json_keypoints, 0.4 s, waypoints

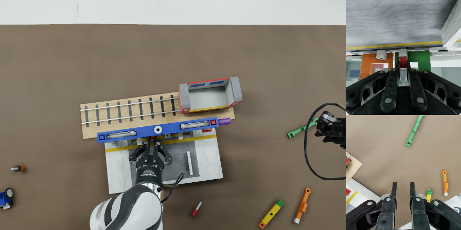R 495 -384 260, -1 0 -100, -64 -77 1, 20. L 493 71 100, 85 -2 -53, 3 100 1, 15. Camera 454 15 873, 15 -1 -99, 0 -100 1
{"right": {"points": [495.3, -383.6, 379.5, 507.4, -368.6, 259.4, 481.8, -399.4, 259.6]}, "left": {"points": [391.6, 72.9, 163.7, 493.7, 88.5, 99.9, 492.7, 53.1, 99.7]}}

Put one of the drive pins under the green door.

{"right": {"points": [494.8, -383.6, 379.6, 507.2, -368.1, 259.6, 481.8, -398.6, 259.6]}, "left": {"points": [390.8, 73.8, 163.4, 492.7, 97.0, 99.2, 491.3, 46.5, 98.7]}}
